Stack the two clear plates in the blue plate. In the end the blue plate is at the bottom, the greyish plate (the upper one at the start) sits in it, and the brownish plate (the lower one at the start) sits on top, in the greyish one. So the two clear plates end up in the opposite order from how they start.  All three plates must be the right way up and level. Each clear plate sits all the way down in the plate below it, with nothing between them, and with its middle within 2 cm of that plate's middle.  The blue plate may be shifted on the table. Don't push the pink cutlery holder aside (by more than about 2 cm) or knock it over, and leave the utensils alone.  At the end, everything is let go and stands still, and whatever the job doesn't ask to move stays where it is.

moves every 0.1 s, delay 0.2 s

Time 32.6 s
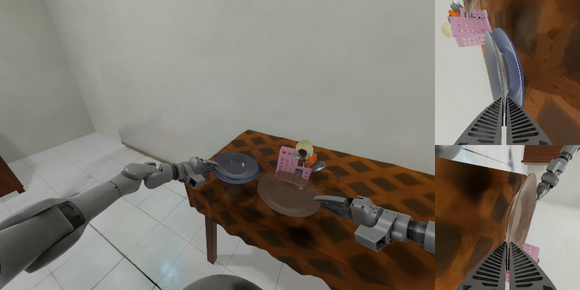C531 R590630368446541573459411520003e615576229 L499633427568534565463593490005e411565302 E500530

L501503501
L501503501
L501503501
L501504500
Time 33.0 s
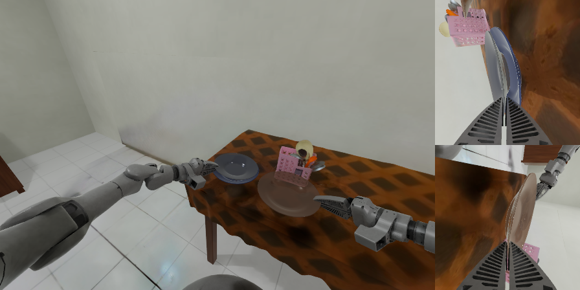C531 R590630368446541573459411520003e615576229 L499634428568534565463593490005e413565303 E500530

L500505500
L500506500
L500507500
L500508499
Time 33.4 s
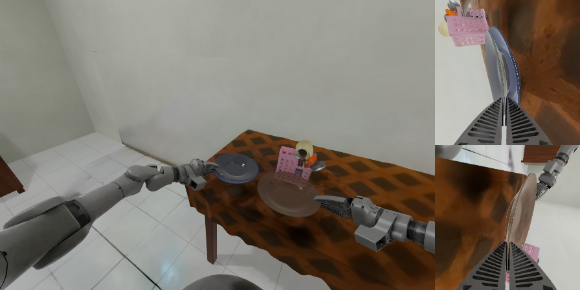C531 R590630368446541573459411520003e615576229 L499635428568533565464593490005e414565304 E500530

L499509499
L500500500500500500495
L500500500
hold
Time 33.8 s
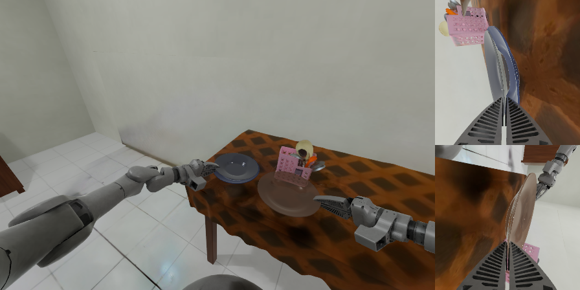C531 R590630368446541573459411520003e615576229 L500636428568532566465593491004e415565305 E500530

L499502500
L499502500
L499503500499500504514
L500504500498500508508
L495501499498500512511
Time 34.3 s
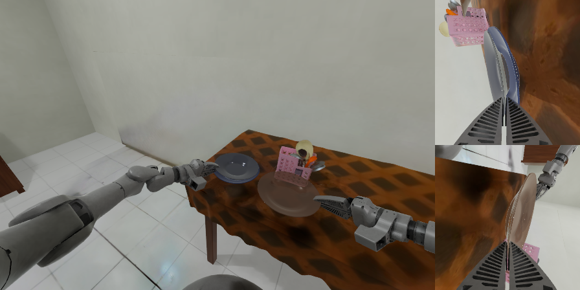C531 R590630368446541573459411520003e615576229 L500636428568533565463593491005e414565304 E500530

L488501497497499514506
L482500497498499509509
L481499497499499503507
L478498497500499501507
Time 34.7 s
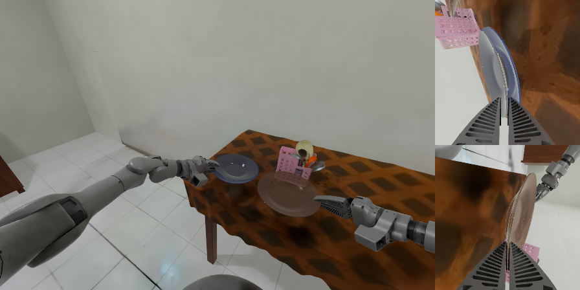C531 R590630368446541573459411520003e615576229 L498635428562545564450586489017e410563303 E500530

L475498495
L473492495499500500518
L472486494499500500517
L473478495500500500519
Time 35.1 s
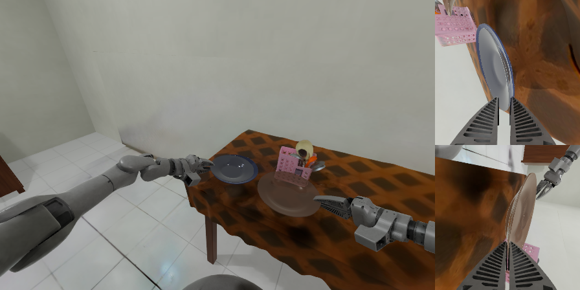C531 R590630368446541573459411520003e615576229 L489633427562545564449585489030e405561300 E500530

L474474495500500500512
L479471495499500501517
L484470496499500501512
L492481498500500500507
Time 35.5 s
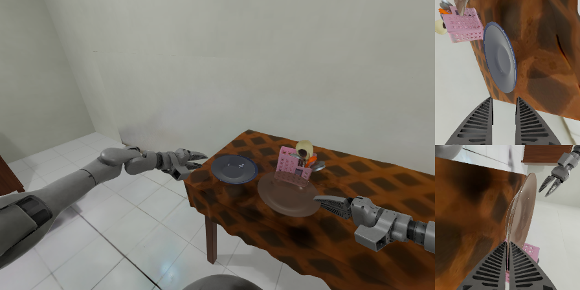C531 R590630368446541573459411520003e615576229 L480622425562545564450586489053e399557297 E500530

L496494499
L499501499
hold
hold
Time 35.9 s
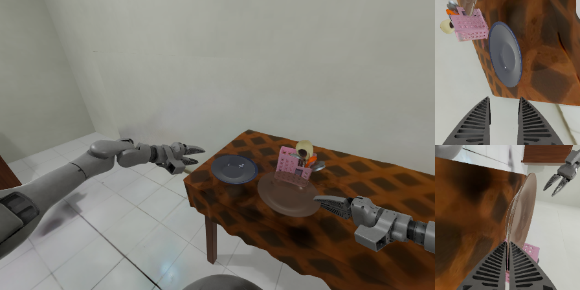C531 R590630368446541573459411520003e615576229 L478617425562545564450586489058e396555295 E500530

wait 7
R495499503500500499497
R489498505
R478496510
R469496514499500500497
R461494522
R457492528500500499497
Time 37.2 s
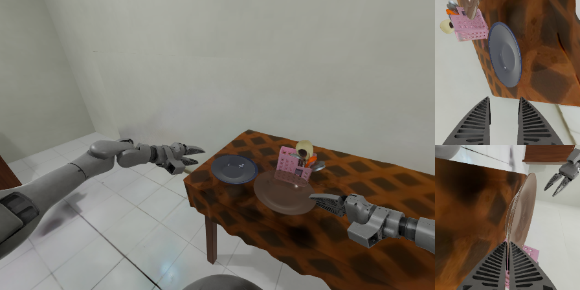C531 R583630371447543573458412521003e614578230 L478617425562545564450586489058e396555295 E500530

R457490532
R458489535500500500497
R460490538
R462489540501500499497
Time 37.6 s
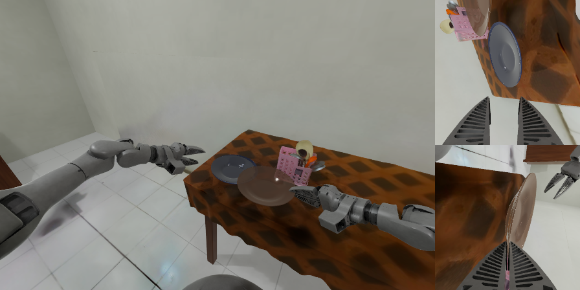C531 R566630381447546572457413524003e610583237 L478617425562545564450586489058e396555295 E500530

R464490543
R466491544501500499497
R470495547
R472497549
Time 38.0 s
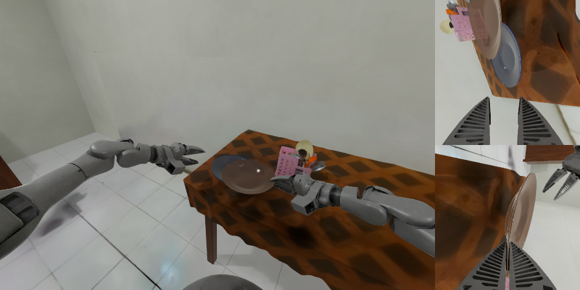C531 R551630396448547571456414525003e604588251 L478617425562545564450586489058e396555295 E500530

R478500546501501500497
R482502543
R488502534
R491501527e490495526
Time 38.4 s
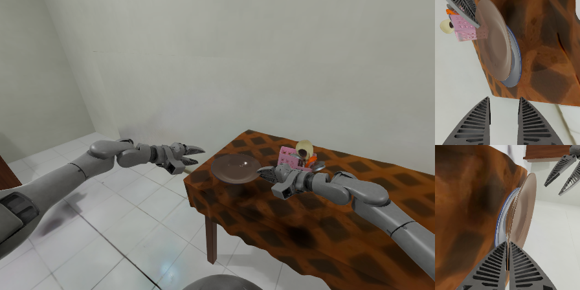C531 R542632412448547571457414526003e596591266 L478617425562545564450586489058e396555295 E500530

R494501517500499500497e495495518
R498501512
R498499506
R496500501
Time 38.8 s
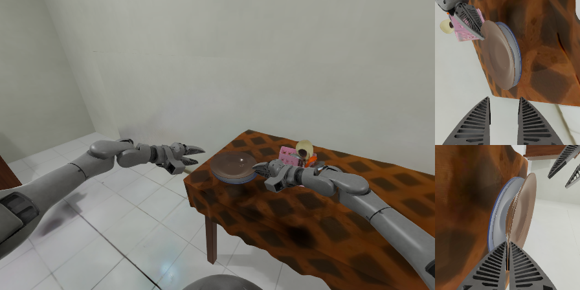C531 R540633420449547572457414526003e593590274 L478617425562545564450586489058e396555295 E500530

R497500500
R497500500
R497501500
R497501499
hold
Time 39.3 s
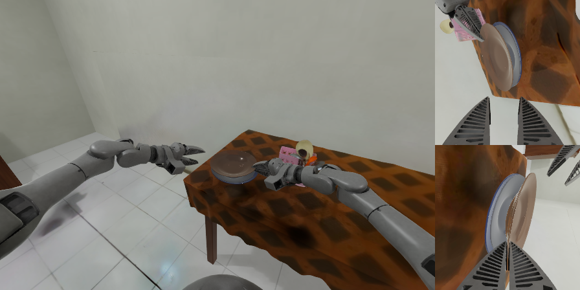C531 R540633420448547571457414526003e592590275 L478617425562545564450586489058e396555295 E500530

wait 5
R500501500
R500504501501500501497
R500505501
R500507500
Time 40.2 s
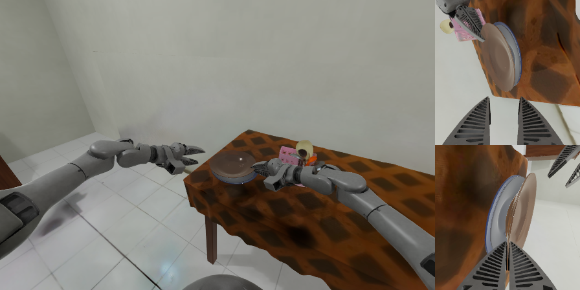C531 R539633421448546571457413525003e592590275 L478617425562545564450586489058e396555295 E500530

R500506500
R501506500
R501506501
R501506501
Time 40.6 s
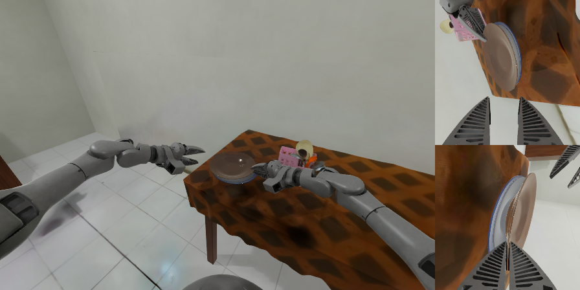C531 R539636420447546571457413525003e591590275 L478617425562545564450586489058e396555295 E500530

R501505501
R502506500
R502507500
R501508499
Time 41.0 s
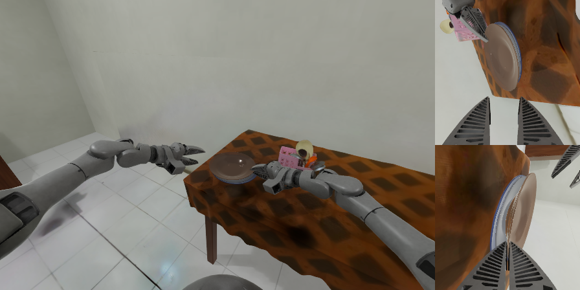C531 R539637421447546572458413524003e591590276 L478617425562545564450586489058e396555295 E500530

R501509499
R500500500500500500497
R500500500
hold
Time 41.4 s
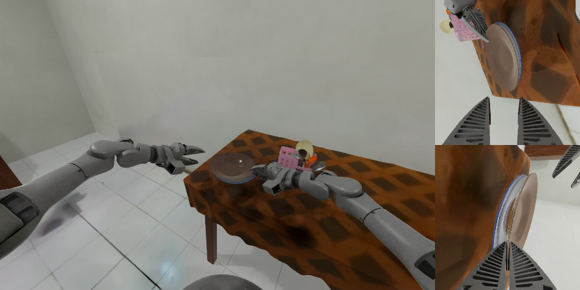C531 R539638421447545572458412524003e590590276 L478617425562545564450586489058e396555295 E500530

R501502500
R501502500499500499514
R500502500499500498509
R504501498498500496512
